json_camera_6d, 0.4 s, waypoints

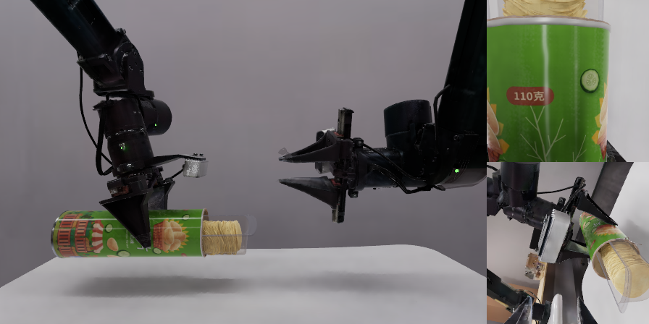R 64 12 442, -100 2 4, 4 94 33, 31. L -129 100 446, 28 96 0, -4 1 -100, 68. Camera 197, -1 -100 -4
{"right": {"position": [0.064, 0.012, 0.442], "rotation": [0.028, -0.334, 0.942, 0.036, 0.942, 0.333], "gripper": 0.031}, "left": {"position": [-0.129, 0.100, 0.446], "rotation": [0.958, -0.282, -0.044, -0.042, 0.015, -0.999], "gripper": 0.068}}

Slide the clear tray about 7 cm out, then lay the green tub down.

{"right": {"position": [0.065, 0.012, 0.442], "rotation": [0.027, -0.331, 0.943, 0.036, 0.943, 0.330], "gripper": 0.032}, "left": {"position": [-0.129, 0.142, 0.451], "rotation": [0.959, -0.281, -0.044, -0.041, 0.018, -0.999], "gripper": 0.057}}
